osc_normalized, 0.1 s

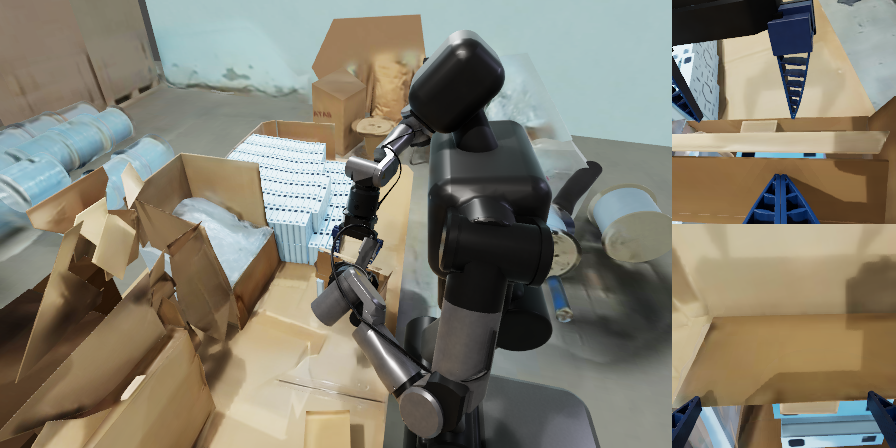R 267 -152 115, 8 29 -95, -96 26 0, 100. L 230 -45 166, 0 -85 -53, -97 14 -22, 0. Camera 122 712 909, 18 -78 -60, -97 -22 0

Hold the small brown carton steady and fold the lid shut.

[-0.001, 0.003, 0.000, 0.000, 0.000, 0.000, -1.00, -0.008, -0.031, -0.018, 0.000, 0.000, 0.000, 1.00]
